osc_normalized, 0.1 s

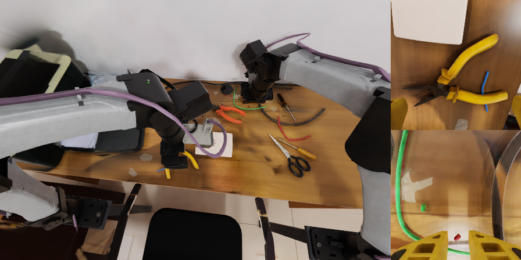R 442 -144 28, 22 1 -98, 9 -100 1, 18. L 213 82 97, 3 -7 -100, -99 -15 -1, 94. Camera 54 -3 552, 42 9 -90, 11 -99 -5

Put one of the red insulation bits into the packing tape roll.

[0.000, 0.000, -0.008, -0.001, 0.007, -0.001, 0.63, -0.056, 0.128, 0.038, -0.023, 0.006, 0.066, -1.00]
